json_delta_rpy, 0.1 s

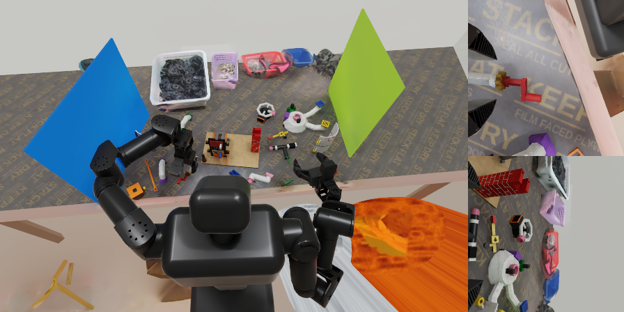R 368 -336 217, 93 25 -26, 26 -97 1, 94. L 398 184 64, -3 10 -100, 31 95 8, 48. Camera -167 -34 1178, 49 0 -87, -3 -100 -1

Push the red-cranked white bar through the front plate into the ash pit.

{"left": {"position": {"x": -0.5, "y": -0.1, "z": -1.1}, "rotation": {"roll": 0.3, "pitch": -0.1, "yaw": -0.5}, "grip": 0.52}}
